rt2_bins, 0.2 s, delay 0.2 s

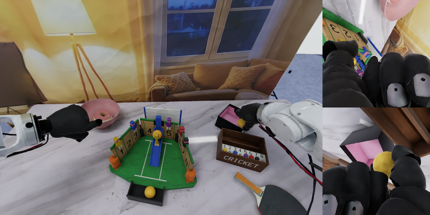R 561 -352 141, 3 -10 -99, -97 25 -5, 35, tips -59 -107 192, -48 -153 203, -50 -116 104, -25 -109 113, -14 -106 107. L 474 238 227, 30 -18 -94, 72 -60 35, 30, tips -23 119 209, -9 146 209, -23 116 122, -2 109 119, 11 106 111. Camera 164 -9 619, 72 1 -69, 0 -100 -2

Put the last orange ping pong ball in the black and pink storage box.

0 142 124 125 123 124 124 255 128 128 128 128 128 128 128 128 128 128 128 128 128 128 128 128 128 128 128 128 128 170 128 128 128 128 128 128 128 128 128 128 128 128 128 128 128
